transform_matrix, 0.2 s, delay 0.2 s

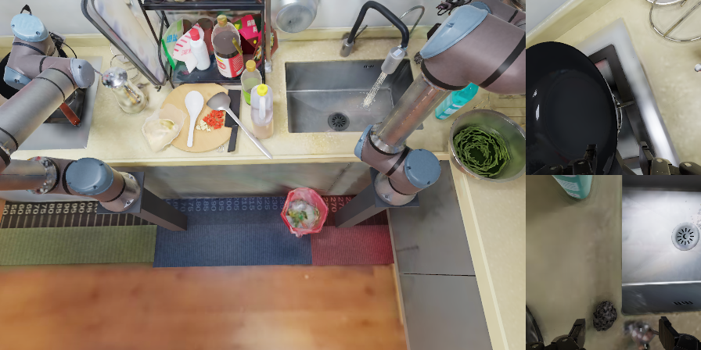R 524 -711 160, 12 7 -99, 1 100 7, 78. L 387 714 193, 15 39 -91, -32 -85 -42, 46. Camera -292 -25 1095, 31 0 -95, -2 -100 -1
right matrix: -0.993 0.008 0.117 0.524 0.016 0.997 0.072 -0.711 -0.116 0.074 -0.990 0.160; gripper: 0.078
left matrix: 0.935 -0.321 0.149 0.387 -0.354 -0.849 0.393 0.714 0.000 -0.420 -0.907 0.193; gripper: 0.046

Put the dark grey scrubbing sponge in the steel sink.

right matrix: -1.000 -0.019 0.009 0.574 -0.019 1.000 0.025 -0.733 -0.010 0.025 -1.000 0.056; gripper: 0.077
left matrix: 0.935 -0.321 0.152 0.366 -0.355 -0.848 0.394 0.697 0.002 -0.423 -0.906 0.290; gripper: 0.045
